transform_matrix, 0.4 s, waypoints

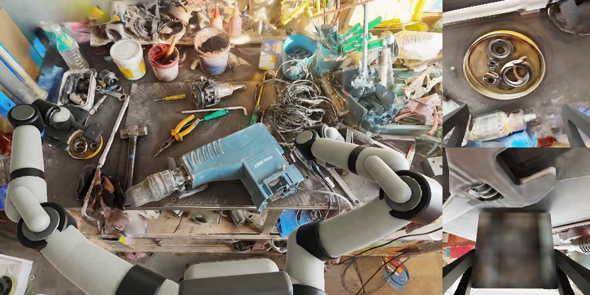R 351 -404 43, -24 -64 -73, 94 -34 0, 71. L 488 449 91, 7 16 -99, -90 43 1, 89. Camera -14 14 906, 45 -2 -89, -9 -100 -2
right matrix: 0.249 0.940 -0.235 0.351 0.691 -0.342 -0.637 -0.404 -0.679 -0.004 -0.734 0.043; gripper: 0.071
left matrix: -0.423 -0.903 0.068 0.488 -0.890 0.429 0.157 0.449 -0.171 0.006 -0.985 0.091; gripper: 0.089

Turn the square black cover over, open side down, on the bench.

right matrix: 0.277 0.935 -0.221 0.348 0.744 -0.354 -0.567 -0.407 -0.608 -0.007 -0.794 0.061; gripper: 0.031
left matrix: -0.423 -0.903 0.068 0.488 -0.890 0.429 0.158 0.449 -0.172 0.006 -0.985 0.091; gripper: 0.090
